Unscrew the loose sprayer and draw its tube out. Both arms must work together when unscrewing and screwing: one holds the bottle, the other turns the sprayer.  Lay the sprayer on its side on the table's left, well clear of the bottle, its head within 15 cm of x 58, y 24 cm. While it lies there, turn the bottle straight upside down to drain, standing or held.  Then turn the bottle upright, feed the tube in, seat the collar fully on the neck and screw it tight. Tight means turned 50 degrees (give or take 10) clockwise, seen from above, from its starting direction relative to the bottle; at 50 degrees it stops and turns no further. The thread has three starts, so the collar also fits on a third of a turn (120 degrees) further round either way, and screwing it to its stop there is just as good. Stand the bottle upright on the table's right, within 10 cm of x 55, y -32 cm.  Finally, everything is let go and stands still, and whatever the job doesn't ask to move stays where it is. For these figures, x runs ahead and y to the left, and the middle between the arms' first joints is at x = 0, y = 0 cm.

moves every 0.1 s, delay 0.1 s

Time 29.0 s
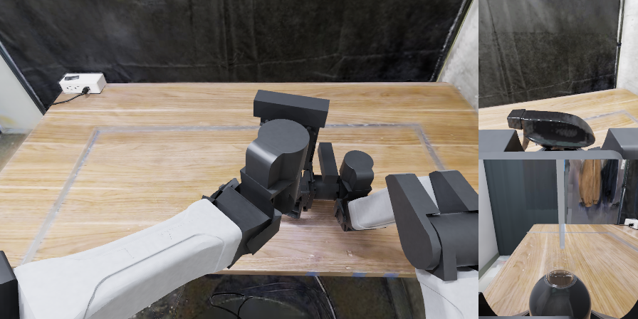C547 R513643355400500505505499600056 L524591355527503596596500473028

L497517501
L496520503
L493529504
L491535505
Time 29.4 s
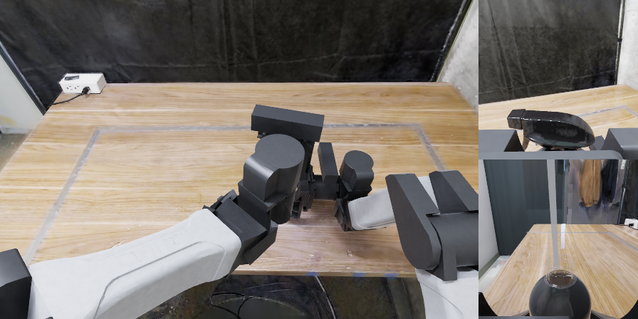C547 R513643355400500505505499600056 L523597354527504596596500473028

L490539505
L489539507
L492532506
L495525505503501497490
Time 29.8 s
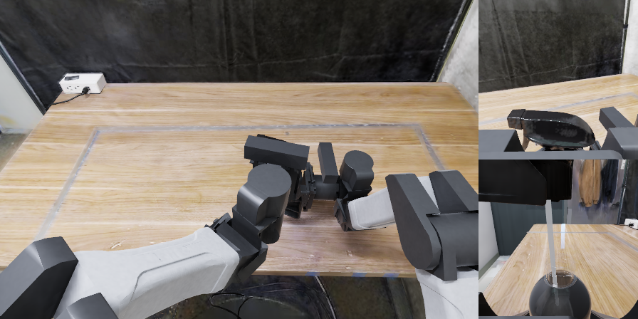C547 R513643355400500505505499600056 L519613354526507596597502474028

L497513505503501497490
L498506505503501497490
L499499505503502497490
L499498505503502498490
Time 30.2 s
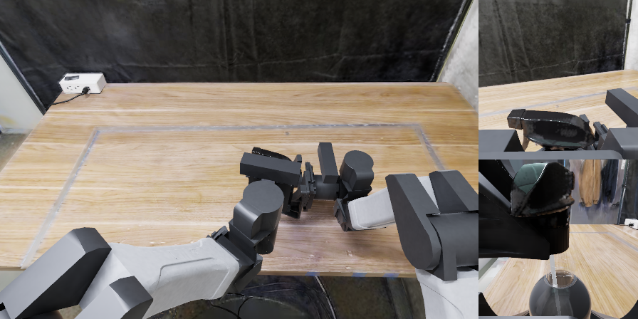C547 R513643355400500505505499600056 L518620354526506596597501474028

L500498504
L500499504
L500500503
L499501503
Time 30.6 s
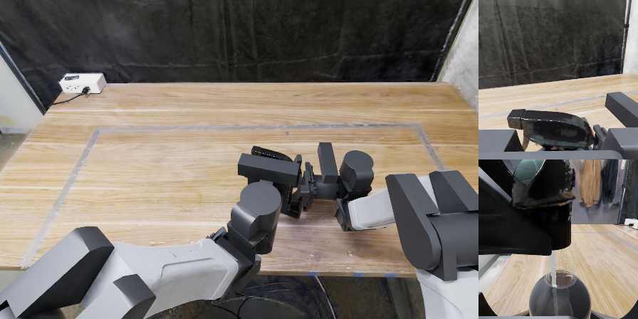C547 R513643355400500505505499600056 L518619355526503596596500474028

L499502503
L499501502
hold
hold
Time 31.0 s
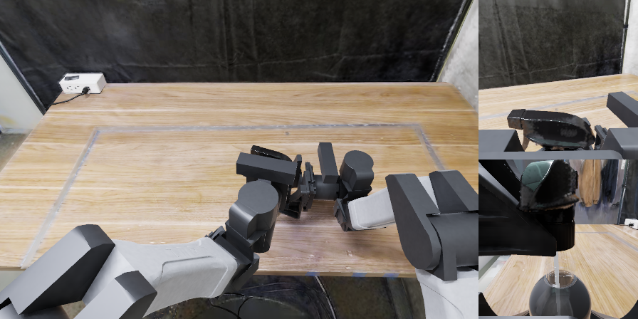C547 R513643355400500505505499600056 L518620355527503596596500473028

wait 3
L498501501
L496503502
L496505502
L497508501
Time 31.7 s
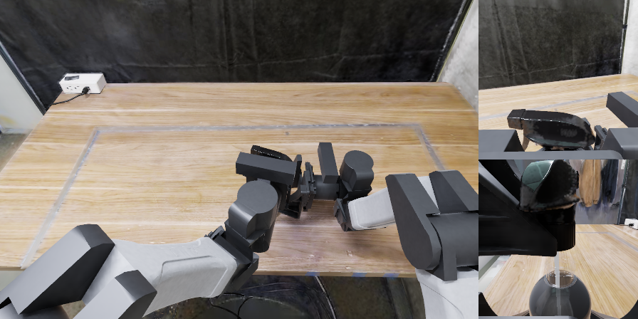C547 R513643355400500505505499600056 L518620356528503596596499472028

L498509500
L499509500
L499508500
L500506501
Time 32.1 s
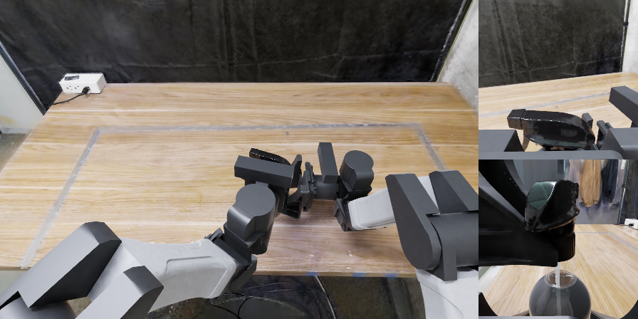C547 R513643355400500505505499600056 L517622356528503596596500472028

L499508500
L498510500
L498513500
L498515501
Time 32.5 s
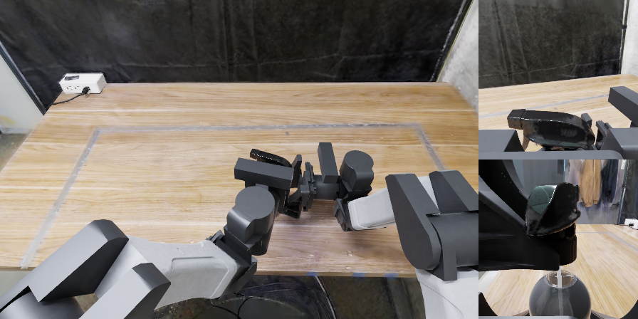C547 R513643355400500505505499600056 L518623356528501596596499472028

L498517501498499502490
L498517501497499502490
L497514501497499502490
L497508500
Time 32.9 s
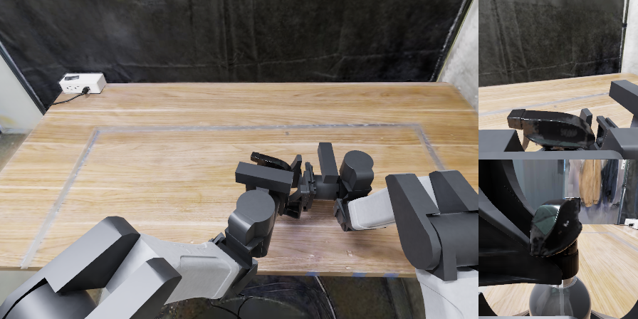C547 R513643355400500505505499600056 L518626357528502596596499472028

L497507500
L497507500
L497507500
L497507500
L497507500
L497506500
L498504500
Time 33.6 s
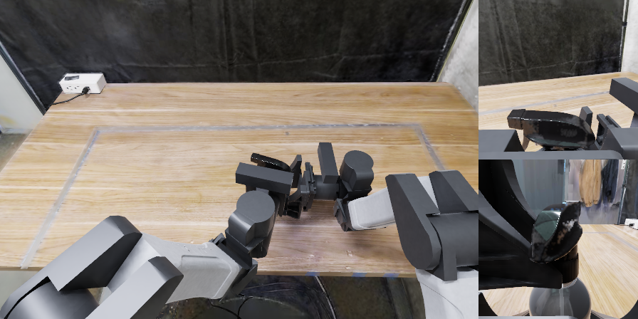C547 R513643355400500505505499600056 L518627356528502596596499472028

L498502500
L498502500
L498502500
L498502500
L498502500
L498502500
L498502500
L498502500
L498502500
L499502500
L500502500500507501490
L502501501500516501490
L502501500500523502490
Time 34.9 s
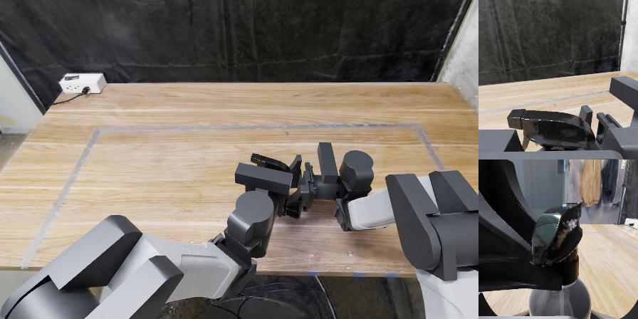C547 R512644355400500505505499600056 L518627357531502595595499469028

L503501499500527502490
L503501498500528503490
L504501498500529503490
L504501497501529503490
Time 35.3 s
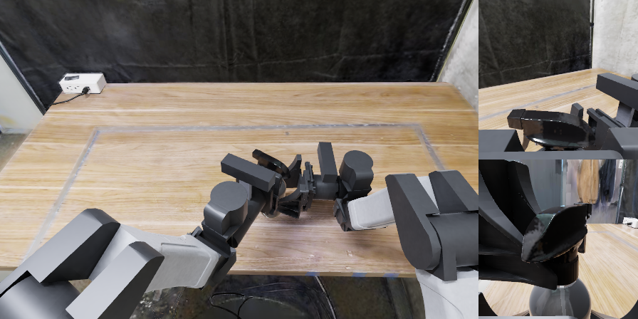C547 R512644355400500507507500600056 L518627357554503584584498446028

L504501496501529503490
L505501497501530503490
L506501498502531503490
L507501498503531503490
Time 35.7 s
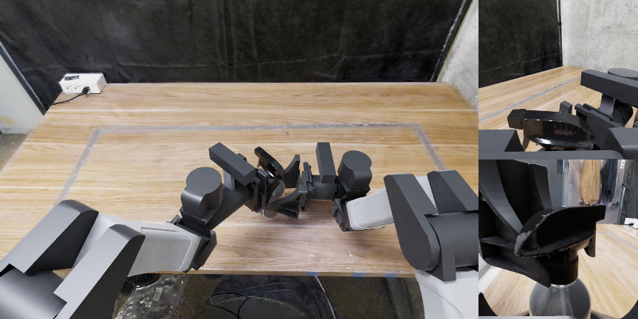C547 R512644355400500506506499600056 L518627356575503567567497426028

L507500497503531503490
L507500497503530503490
L507500497503531502490
L506500497504531502490
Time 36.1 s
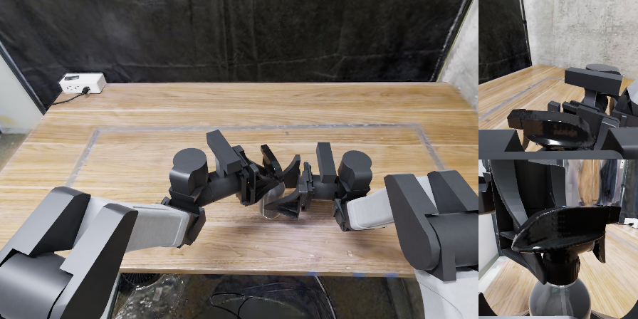C547 R512644355400500506506500600056 L518627356590504543543497410028

L505500496503531501490
L504500495503530501490
R498500498 L503499495503530501490
R498500498 L503499495503531501490
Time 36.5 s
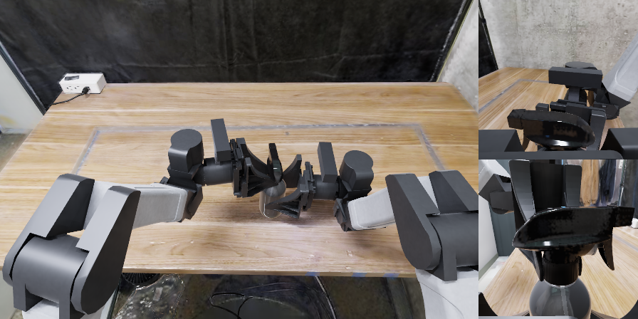C547 R512644355400500506506500600056 L519627356599504515515498401028

L502499494502531500490
R499500497 L502499493502524500490
R498500493501495500490 L500499490502517499490
R497501491501494500490 L499499488503512498490
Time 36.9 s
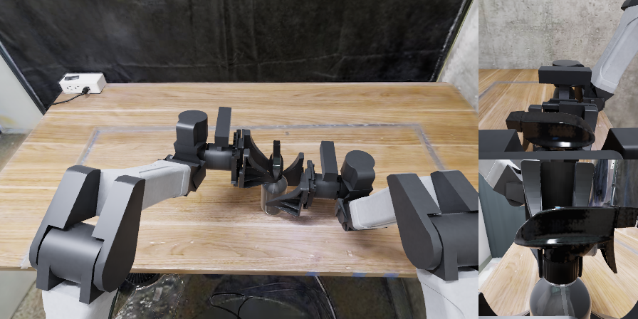C547 R513644358401500511511500599056 L519627358600506495496497400028

R497500491501494500490 L500499489502511497490
R497500492500495500490 L500499489502510497490
R497500492500495500490 L500499490502510497490
R498501493500495500490 L501499490501509497490
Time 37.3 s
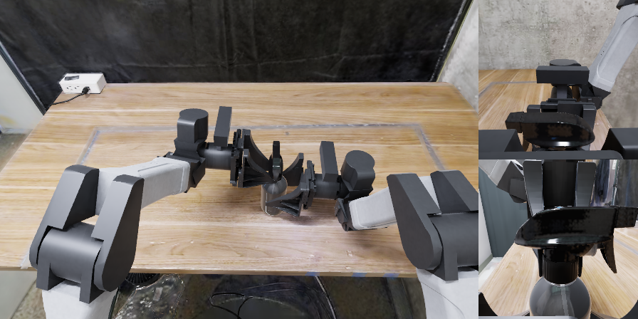C547 R513643357401500510510499599056 L519627357600506493493498400028

R498501494500496500490 L501499491501508497490
R498501494500496500490 L502499492501506498490
R498501495500497500490 L503499493501505499490
R499501497 L503499495500503499490
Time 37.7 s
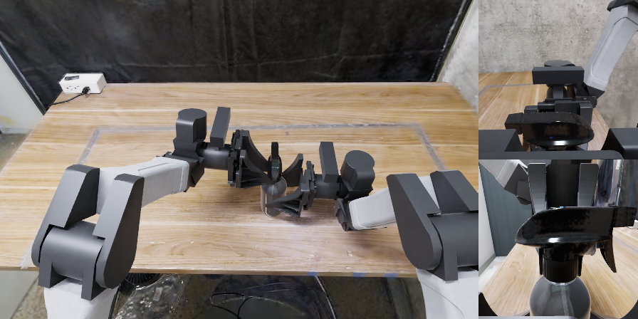C547 R513643356400500508508499600056 L518627356599505488488500401028

R499501498 L504499495
R499501498 L503499496
R499501498 L502499498
L502499498
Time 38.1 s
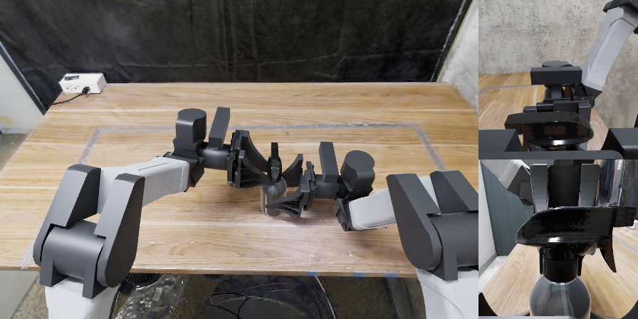C547 R513643356400500507507499600056 L518627356599504486486500401028

L502499498
L502499499
L502499499
L502499499
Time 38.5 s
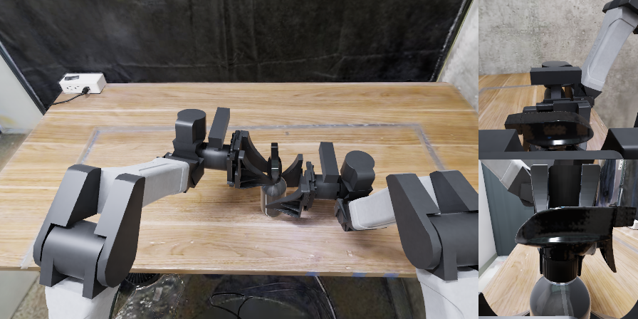C547 R513643356400500507507499600056 L518627356599504486486500401028

hold
hold
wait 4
L501499499500500500518
L501499499500500500518
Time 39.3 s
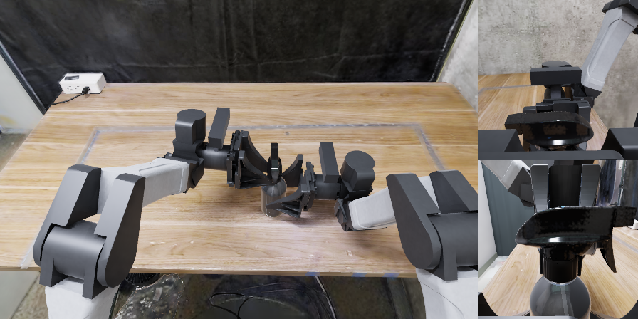C547 R513643356400500507507499600056 L518627356599504486486500401028

L501500500500500500518
R500500505499503500490 L501498508503496501500
R501500512499507500490 L500495512505495500500
R502500515499510500490 L499495513505495500500
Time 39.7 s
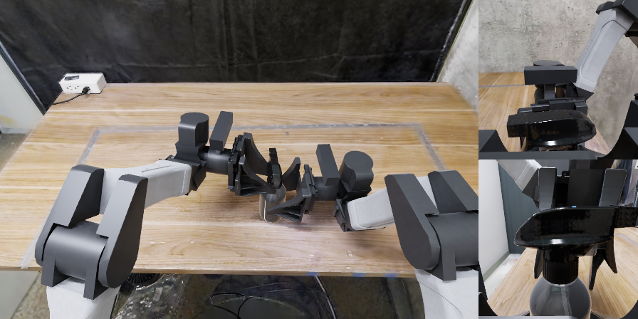C547 R512643351400500497497498600056 L519628352598503481482495402045

R502500516499510500490 L498494513505495500500
R502500516499510500490 L498494512505495500500
R502500516499510500490 L498494512505496500500
R502500515500509500490 L498494510505497500500
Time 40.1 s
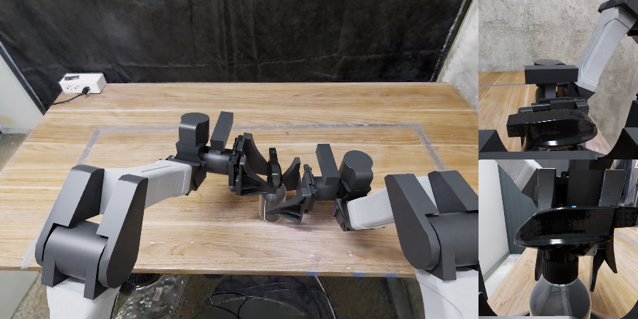C547 R512643352400500498498499600056 L519628353598503483483495402045

R507498512500508500490 L496494507504498500500
R511496508499506500490 L493495504503500499500
R524490510498508500490 L490495502
R535483514498511500490 L488494501
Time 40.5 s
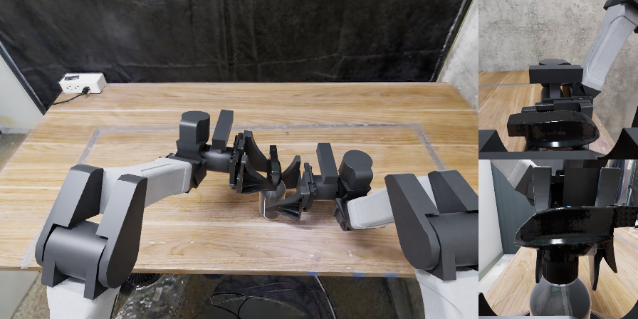C547 R512643354400500502502498600056 L519628355599505486486498401045

R541479516499513500490 L486495501
R547477519500515500490 L480498498499496499500
R547475521502516500490 L475499494497491499500
R542476520503515500490 L474499492496488499500
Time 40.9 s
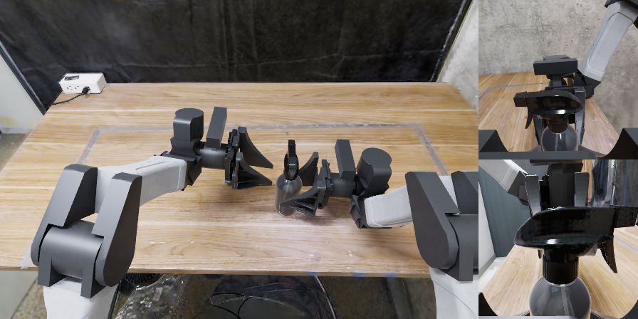C547 R523642357401501511511502599056 L516628357599505490490502400045

R544479520503515500490 L472494494497486499500
R546481521503516500490 L473490496499484499500
R544481521503516500490 L474489495500485498500
R546481523504517500490 L482492495499490498500
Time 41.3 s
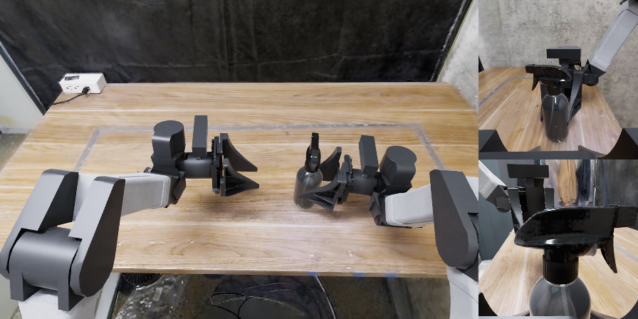C547 R535641362402501522522502598056 L508628357600505507507500400045

R547481524504517500490 L490495495499496498500
R545480524504516499490 L496499493
R548480525504516499490 L497501490496502499500
R550481526504517499490 L497503488495502500500
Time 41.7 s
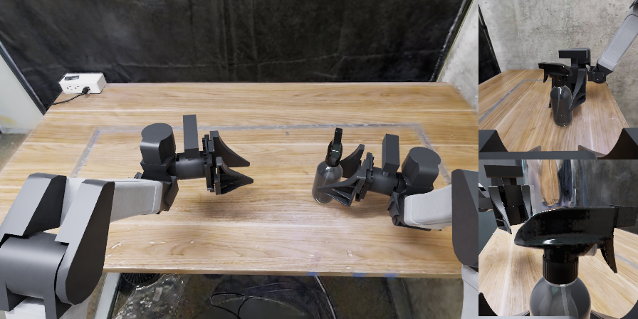C547 R547640366406501534534502594056 L505626359599503515515504401045

R548483525504517499490 L497504487495503500500
R549486525504517499490 L498503489495503500500
R549490524503517500490 L498500493497502500500
R547493523502516500490 L498499495
